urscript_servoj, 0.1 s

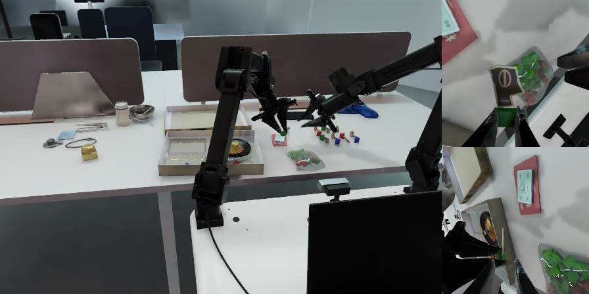R joints 25 83 50 -11 -28 63, 314 -60 111, 33 70 -63, -32 -55 -77, 23. L joints -32 125 111 -79 30 9, 308 11 90, -36 -41 -84, -51 -66 55, 20. Camera -619 366 559, 87 -13 -48, -15 -99 0
servoj([0.4322, 1.4570, 0.8673, -0.1873, -0.4927, 1.1077]) # right
rq_move(188) # right
servoj([-0.5607, 2.1884, 1.9400, -1.3772, 0.5219, 0.1521]) # left
rq_move(197) # left

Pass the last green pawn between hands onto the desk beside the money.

servoj([0.4373, 1.4575, 0.8378, -0.1054, -0.5168, 1.1415]) # right
rq_move(186) # right
servoj([-0.5723, 2.1690, 1.9240, -1.3458, 0.5533, 0.0906]) # left
rq_move(234) # left
